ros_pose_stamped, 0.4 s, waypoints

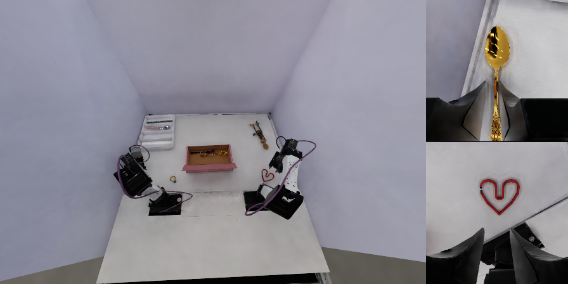R 151 -391 133, 22 -15 -96, -61 -79 -1, 36. L 256 527 22, 64 34 -69, 29 -94 -19, 16. Camera -167 16 957, 54 -3 -84, -3 -100 1
right_pose: {position: {x: 0.1514, y: -0.3913, z: 0.1334}, orientation: {x: 0.938, y: -0.320, z: 0.129, w: 0.038}}
right_gripper: {position: 0.0357}
left_pose: {position: {x: 0.2557, y: 0.5266, z: 0.0219}, orientation: {x: -0.913, y: -0.099, z: -0.369, w: 0.146}}
left_gripper: {position: 0.0164}

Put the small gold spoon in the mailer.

right_pose: {position: {x: 0.1514, y: -0.3913, z: 0.1334}, orientation: {x: 0.938, y: -0.319, z: 0.129, w: 0.037}}
right_gripper: {position: 0.0359}
left_pose: {position: {x: 0.2590, y: 0.5236, z: 0.0210}, orientation: {x: -0.913, y: -0.092, z: -0.372, w: 0.142}}
left_gripper: {position: 0.0170}
